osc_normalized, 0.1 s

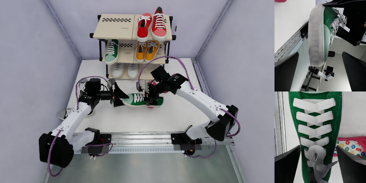R 206 -39 205, -1 66 -75, 100 1 -1, 72. L 194 94 220, 17 -94 -28, 4 -28 96, 87. Camera -113 16 849, 50 1 -86, -1 -100 -1

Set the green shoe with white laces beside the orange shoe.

[0.000, 0.000, 0.000, 0.000, 0.000, 0.000, 0.28, 0.001, 0.003, 0.002, 0.000, 0.001, 0.005, -0.90]
